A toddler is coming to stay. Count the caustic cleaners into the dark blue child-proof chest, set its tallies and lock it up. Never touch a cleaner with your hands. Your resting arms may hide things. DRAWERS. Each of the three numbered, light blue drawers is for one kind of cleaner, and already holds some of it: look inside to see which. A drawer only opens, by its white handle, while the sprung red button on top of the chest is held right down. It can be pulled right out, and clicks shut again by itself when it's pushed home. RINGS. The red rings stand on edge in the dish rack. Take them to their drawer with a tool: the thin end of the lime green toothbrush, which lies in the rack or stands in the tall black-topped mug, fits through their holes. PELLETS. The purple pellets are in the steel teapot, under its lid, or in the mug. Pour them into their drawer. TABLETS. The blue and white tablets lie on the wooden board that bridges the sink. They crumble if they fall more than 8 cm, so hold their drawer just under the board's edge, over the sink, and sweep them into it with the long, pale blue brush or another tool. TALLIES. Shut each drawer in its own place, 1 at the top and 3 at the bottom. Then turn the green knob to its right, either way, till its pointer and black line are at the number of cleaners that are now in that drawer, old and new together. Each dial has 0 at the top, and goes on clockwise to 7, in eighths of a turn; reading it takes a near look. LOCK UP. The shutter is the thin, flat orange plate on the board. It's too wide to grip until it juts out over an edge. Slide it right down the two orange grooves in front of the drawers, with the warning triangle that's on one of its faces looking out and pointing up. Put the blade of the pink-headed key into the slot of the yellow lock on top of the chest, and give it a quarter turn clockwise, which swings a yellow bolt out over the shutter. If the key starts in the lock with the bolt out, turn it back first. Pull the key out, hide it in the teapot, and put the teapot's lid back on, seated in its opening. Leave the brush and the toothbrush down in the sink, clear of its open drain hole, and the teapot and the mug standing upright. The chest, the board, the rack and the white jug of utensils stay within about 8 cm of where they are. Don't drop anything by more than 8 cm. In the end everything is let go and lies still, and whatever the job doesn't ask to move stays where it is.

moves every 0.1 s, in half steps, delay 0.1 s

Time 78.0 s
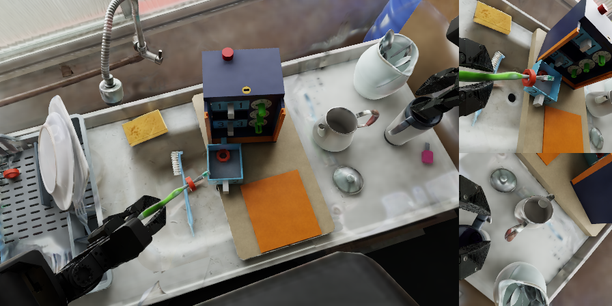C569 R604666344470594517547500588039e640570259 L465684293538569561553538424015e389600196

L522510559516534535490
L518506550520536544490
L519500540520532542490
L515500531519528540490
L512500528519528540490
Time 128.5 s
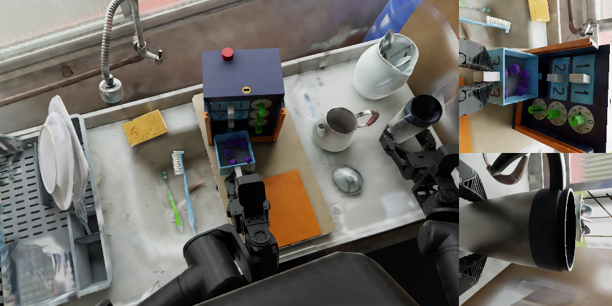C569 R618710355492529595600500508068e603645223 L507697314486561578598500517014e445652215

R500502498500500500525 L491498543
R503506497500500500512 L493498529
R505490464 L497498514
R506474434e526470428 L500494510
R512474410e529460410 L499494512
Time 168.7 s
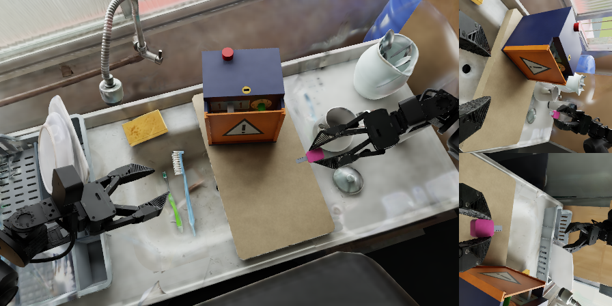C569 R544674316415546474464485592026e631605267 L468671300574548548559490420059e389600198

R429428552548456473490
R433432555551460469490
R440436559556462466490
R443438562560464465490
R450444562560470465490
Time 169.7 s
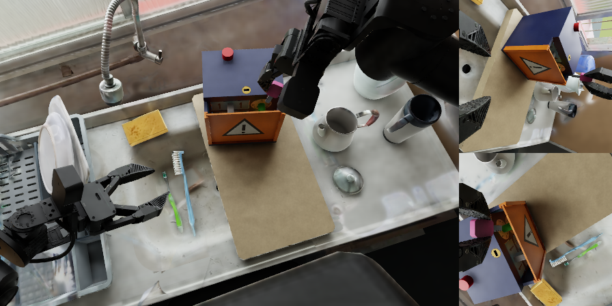C569 R523653344483597517406479526026e609602293 L468671300574548548559490420059e389600198

R444494534529460483490
R437516521512454495490
R465512516504474499490e475486517
R492498508502494499490e494488507
R499492504
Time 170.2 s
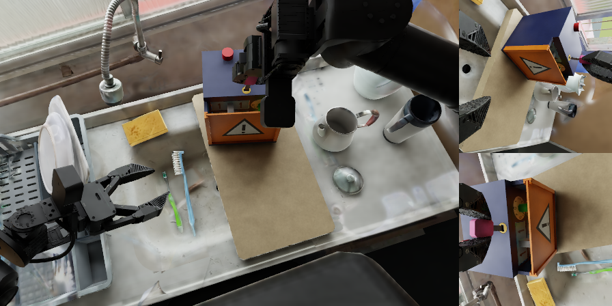C569 R512653350485594530401486495026e599601299 L468671300574548548559490420059e389600198

R501496502
hold
R501496502
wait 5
R498504500497500497490
R496508499495498495490
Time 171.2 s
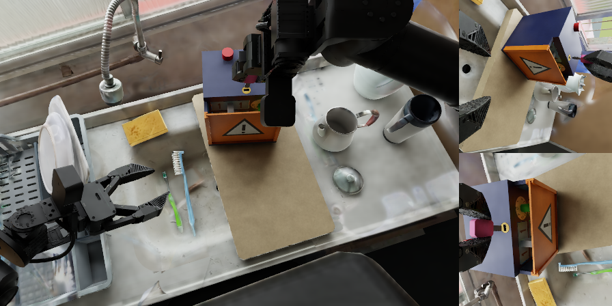C569 R512653351486594531401487495026e598600300 L468671300574548548559490420059e389600198

R491508496497498495490
R493508496499500496490
R494510499499500496490
R494514499499500496490e492490506
R495516497500500494490e490486508
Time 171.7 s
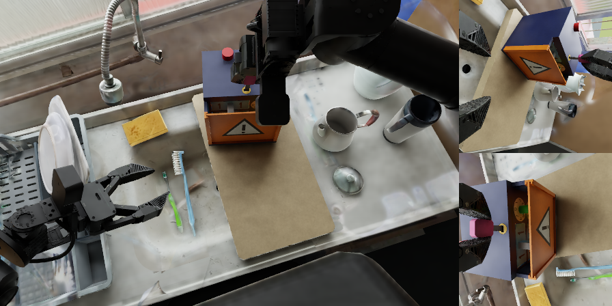C569 R512655351490595529401491495026e595600301 L468671300574548548559490420059e389600198

R496514499502500490490
R496514499500500490490
R496514499500500490490
R496510499
R498506500
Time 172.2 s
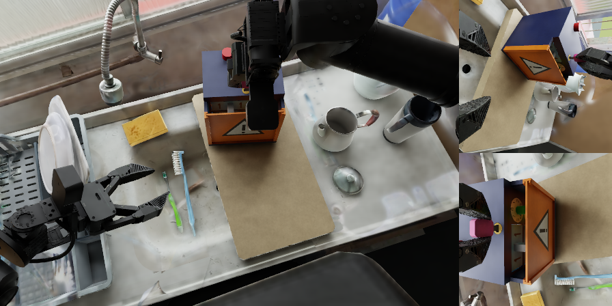C569 R511658351497595530400499494026e592598303 L468671300574548548559490420059e389600198

Re500492502
hold
hold
hold
hold
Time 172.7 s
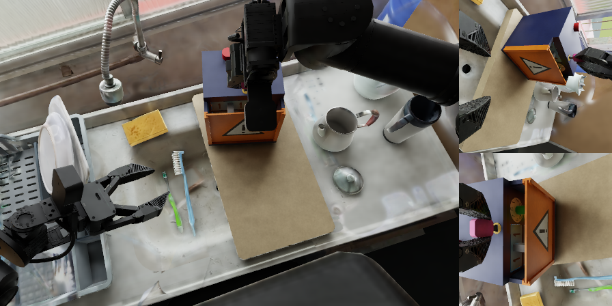C569 R511658351498595530400500494026e591598303 L468671300574548548559490420059e389600198

R500502498498510501490
R500502498498522500490
R498502500500528500490
R498502500500530500490
R498502500500536500490e482494506
R498502500502542499490e477490509
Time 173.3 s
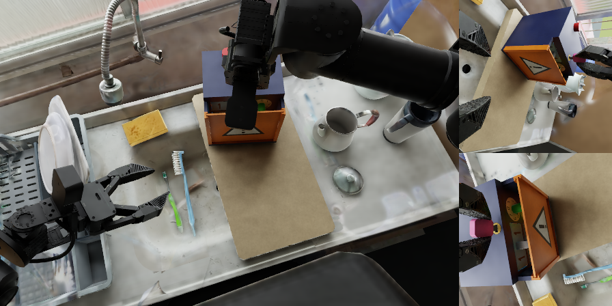C569 R511658351504596529402499518026e588600303 L468671300574548548559490420059e389600198

R498500500502546499490
R496502499500550498490
R496502499500556498490
R496502499500558500490e445484513
R496502499500560500490e444452519
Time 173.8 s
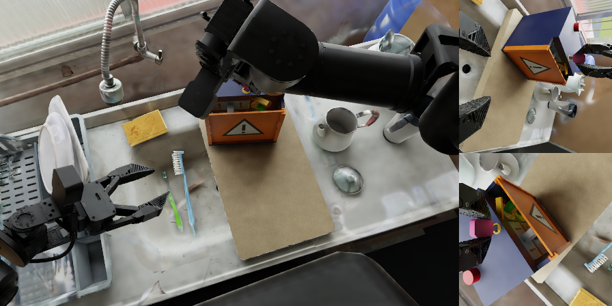C569 R511658351517596524422499563026e578600305 L468671300574548548559490420059e389600198

R498500501501558496490
R498500501501554496490
R498500501500554498490
R498500501501548496490
R498500501501542496490
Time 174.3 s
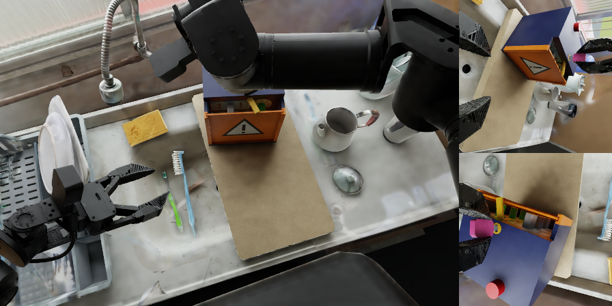C569 R511658351527596510466500594026e564590308 L468671300574548548559490420059e389600198

R498500501502536499490
R498500501502532499490
R498502501500528498490
R498500501500526498490
R498500501500514498490
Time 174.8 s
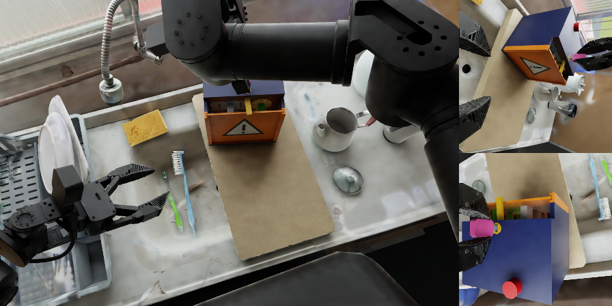C569 R511658351529596501498500600026e553586307 L468671300574548548559490420059e389600198

hold
hold
hold
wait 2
R498492500502494499490
R498484500502490499490
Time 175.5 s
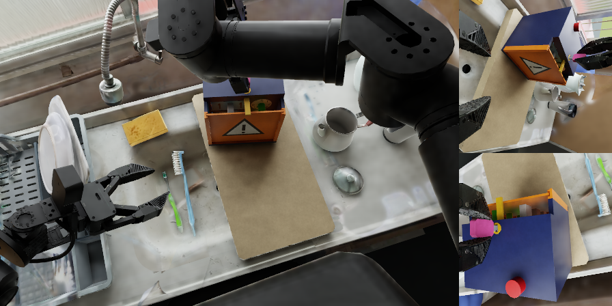C569 R511658350530595500501500600026e551584306 L468671300574548548559490420059e389600198

R500468502502490500490
R500456502500494500490
R548462506500494508490e571452514
R598474514501492515490e636462517
R628478517500494516490
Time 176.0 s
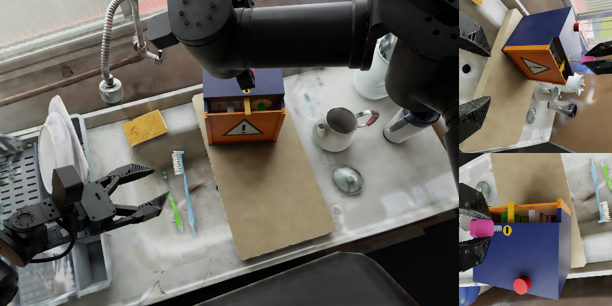C569 R516652350526597502493500600026e560578307 L468671300574548548559490420059e389600198

R625486512498492516490
R621500501496490516490
R621514495496488516490
R619530486496486516490e640506442
R620540482497484514490e630506431
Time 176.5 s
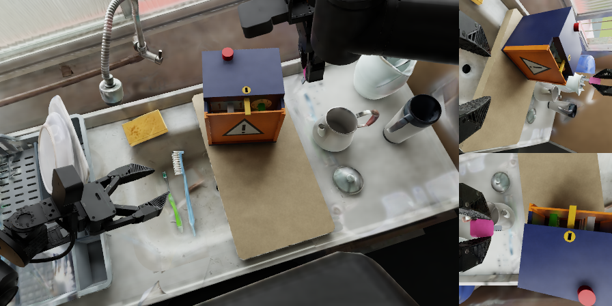C569 R545651352511599502482500598026e599578302 L468671300574548548559490420059e389600198

R612546482498484510490
R600558480496484509490
R575574480496488507490
R558582483497492505490
R540592481495492503490
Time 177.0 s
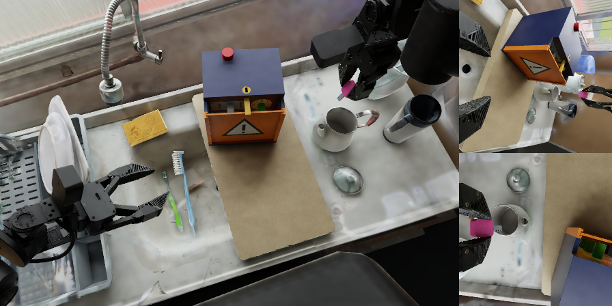C569 R567665349501600502467498594026e622581288 L468671300574548548559490420059e389600198

R531596485496494501490
R516560485
R507522489
R497502497
Re500510498
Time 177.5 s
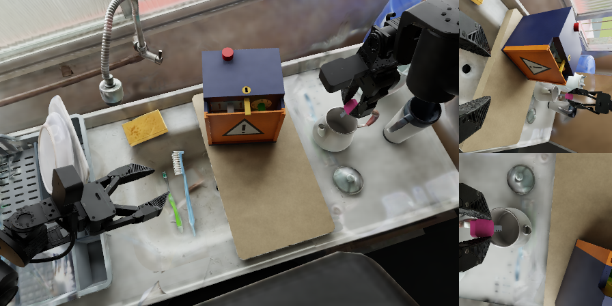C569 R573679347500600500464500593026e624585285 L468671300574548548559490420059e389600198

hold
R499506496
hold
hold
hold
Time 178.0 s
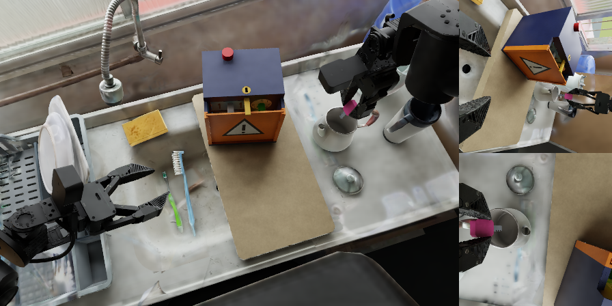C569 R572679347500600500463500593026e624586285 L468671300574548548559490420059e389600198

hold
hold
hold
hold
R500528500
R500556500
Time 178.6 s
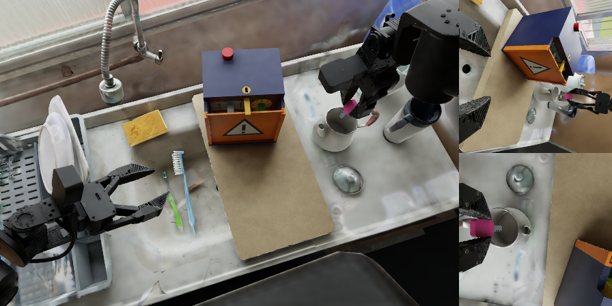C569 R572680347500600501463499593026e624587285 L468671300574548548559490420059e389600198

R500572494
R500570492
R500560494
R500550494
R499540496
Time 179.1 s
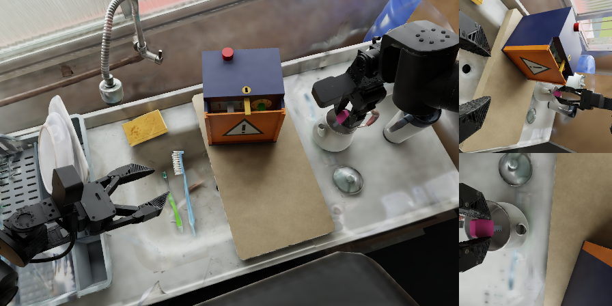C569 R573695348500600501463499593026e621591287 L468671300574548548559490420059e389600198

R499534496
R499520498498500500514
R499508498500500500505
R500508494
R500508492
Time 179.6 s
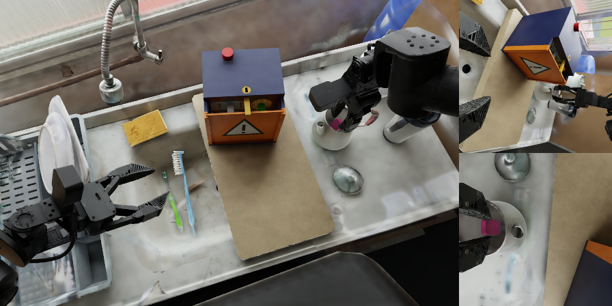C569 R572699348500600501463499593026e619593288 L468671300574548548559490420059e389600198

R502508490
R502508490
R502508490
R502508490
R502508490
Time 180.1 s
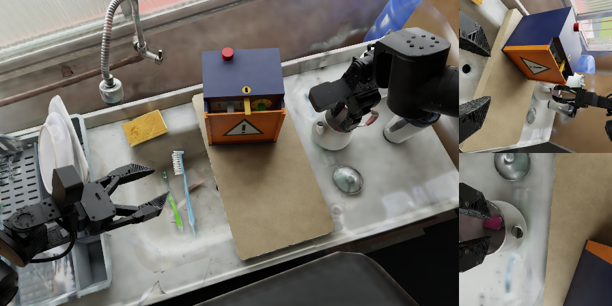C569 R572699348500600502463499593026e619593288 L468671300574548548559490420059e389600198

R502508490
R502508492
R502508490
R502508490
R502508490
R502508490
R502508490
R502508492
R502508490
R502504492498500500496
R501502496
R500500498498500500492
R498496501498500500494
R496456501
R500500500
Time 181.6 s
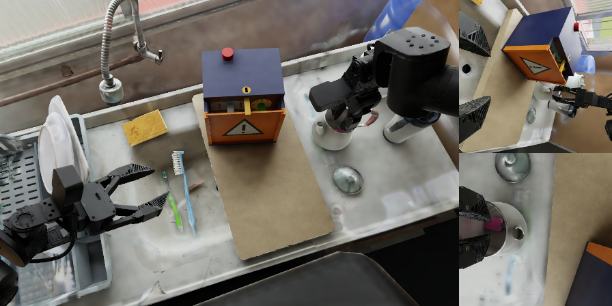C569 R572698347501600499463501593020e619593288 L468671300574548548559490420059e389600198

R500500500500500500500
R504502484495500497500
R494492499
hold
hold
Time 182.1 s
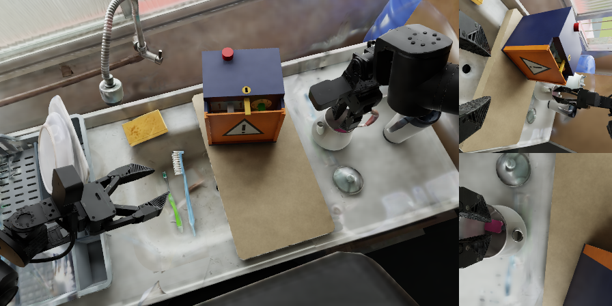C569 R572697347501600499463502593019e619592288 L468671300574548548559490420059e389600198

hold
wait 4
R500462498500500502531
R500424498500500502531
R511434474501514515522
R516464442500526527507
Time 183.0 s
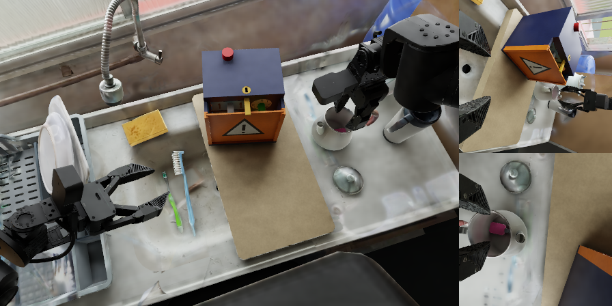C569 R572688345499600498464502593044e623589285 L468671300574548548559490420059e389600198

R536500404494536533500
R539518386492540541500
R543540393491538537500
R541556409493534529500
R526578428494526523500
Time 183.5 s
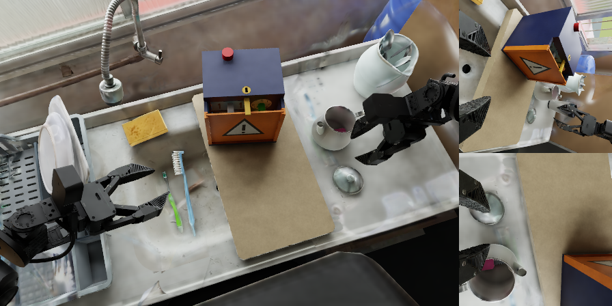C569 R576690323465593500494498600048e638582264 L468671300574548548559490420059e389600198

R525592442495520519500
R515560463496510509500
R512526478
hold
hold
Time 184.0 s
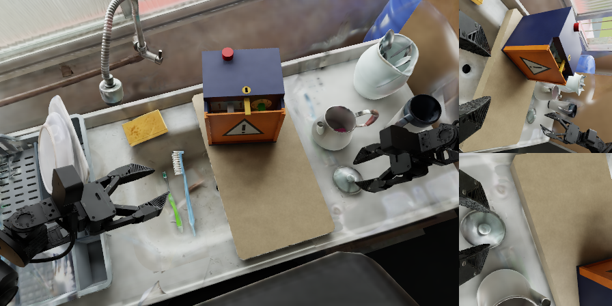C569 R580703314455589502506500600048e640583261 L468671300574548548559490420059e389600198

hold
R500530502
R500560502
R501558494498500500492
R500540492498500500492
R500520498500500500463
R499510496500500500466
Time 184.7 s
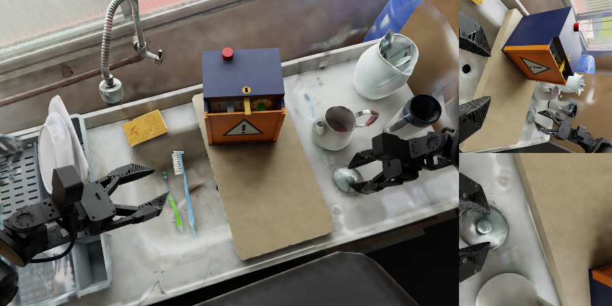C569 R580713314454589503506499600038e637587265 L468671300574548548559490420059e389600198

R500504498500500500476
R500502498498500500490
R501502496498500500490
R502502499500500498490
hold
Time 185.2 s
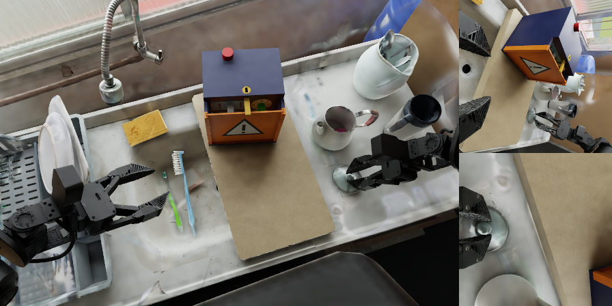C569 R579713314454589503506499600020e637588265 L468671300574548548559490420059e389600198

hold
R504502499
R504502499
R502502499
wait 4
R501462502
R500420506
R492384531
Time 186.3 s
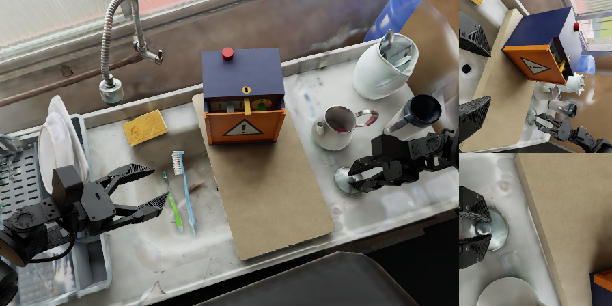C569 R580710313456590502506501600020e638586264 L468671300574548548559490420059e389600198

R489374545
R485384560
R483398568
R473436592
R468466614
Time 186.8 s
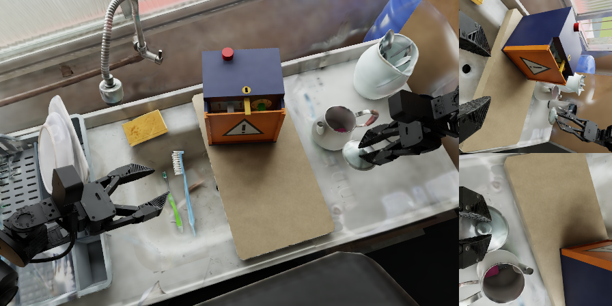C569 R578685324456590502506501600020e640580259 L468671300574548548559490420059e389600198

R460486618
R461494614
R471516573
R481532536e476534529
R494532509e489528512
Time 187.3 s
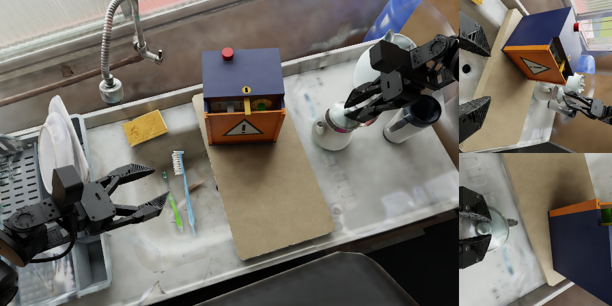C569 R572684348455589504506499600020e632586275 L468671300574548548559490420059e389600198

R493526494
R495516497
R495512503
R498510500
R500506498
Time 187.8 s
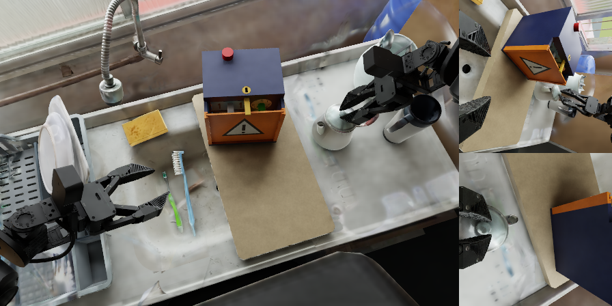C569 R571689348455589504506499600020e631590276 L468671300574548548559490420059e389600198

hold
hold
R498500500500500502521
R498500500500500502521
R512462495500500500532
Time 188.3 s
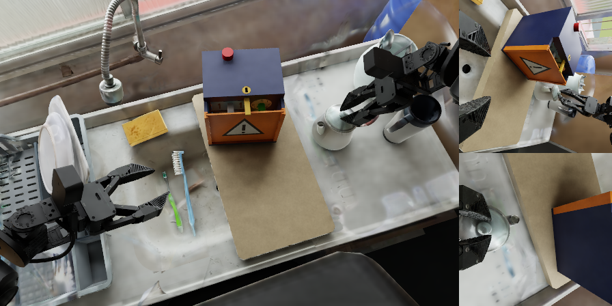C569 R572690348455589503506499600027e631589276 L468671300574548548559490420059e389600198

R526424488500500500522
R538400495502502500528
R538398495504502501520
R522436501503500503513
R509474506501500502505
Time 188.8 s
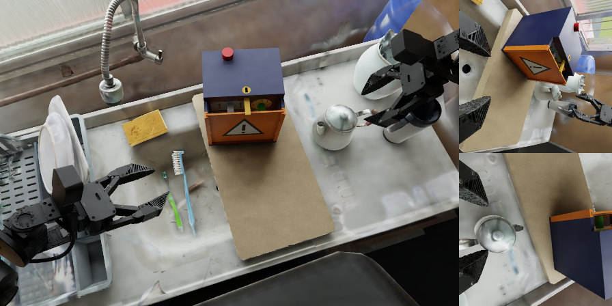C569 R578673345455589503506500600067e636583269 L468671300574548548559490420059e389600198

R500494502
R498494501
R497494503
R497494503
R498496501
hold
